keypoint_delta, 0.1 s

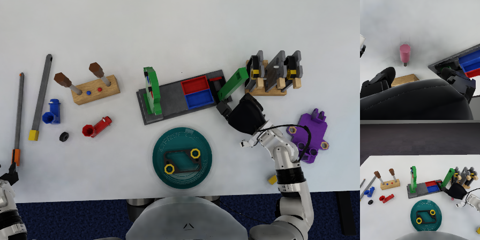R 185 668 174, 11 84 54, -94 -8 33, 82, tips -18 32 125, -20 126 123, -48 41 56. L -485 651 -3, 3 79 61, -100 7 -3, 38, tips 10 53 125, 11 100 132, 47 35 55. Camera 692, 1 98 20, 100 -1 0

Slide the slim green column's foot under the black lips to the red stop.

R498501506507499499496500502t500500500i500499500 L500500500494500499506499500t500501500i500499500
